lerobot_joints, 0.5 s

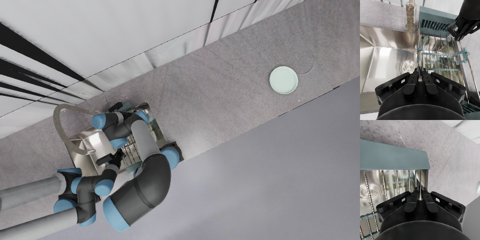R joints -169 -92 139 -131 -117 12, 319 -220 312, 0 -47 -88, 0 -88 47, 5. L joints -290 -106 151 -135 -58 -114, 161 -33 323, 50 -18 -85, 0 -98 21, 5. Camera 83 -416 1422, 8 -3 -100, -43 -90 -1
{"right_j1.pos": -169.5, "right_j2.pos": -92.3, "right_j3.pos": 139.3, "right_j4.pos": -131.4, "right_j5.pos": -117.5, "right_j6.pos": 11.9, "right_grip.pos": 6, "left_j1.pos": -290.2, "left_j2.pos": -106.1, "left_j3.pos": 151.2, "left_j4.pos": -134.7, "left_j5.pos": -57.8, "left_j6.pos": -113.5, "left_grip.pos": 6}

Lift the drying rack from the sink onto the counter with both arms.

{"right_j1.pos": -170.5, "right_j2.pos": -91.7, "right_j3.pos": 138.2, "right_j4.pos": -131.4, "right_j5.pos": -117.1, "right_j6.pos": 11.1, "right_grip.pos": 0, "left_j1.pos": -288.4, "left_j2.pos": -106.2, "left_j3.pos": 152.7, "left_j4.pos": -139.8, "left_j5.pos": -57.2, "left_j6.pos": -110.3, "left_grip.pos": 0}
